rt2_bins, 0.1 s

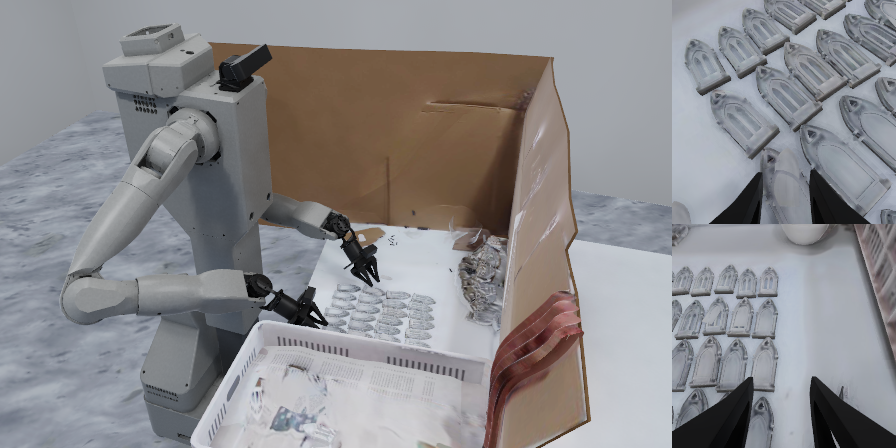R 439 -262 125, 86 12 -50, 8 -99 -9, 37. L 491 70 46, 70 -34 -63, -50 -86 -10, 29. Camera 887 -1392 1306, -28 78 -56, 94 34 0

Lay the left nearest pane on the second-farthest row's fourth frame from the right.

0 128 128 128 128 128 128 150 128 128 127 128 128 128 176
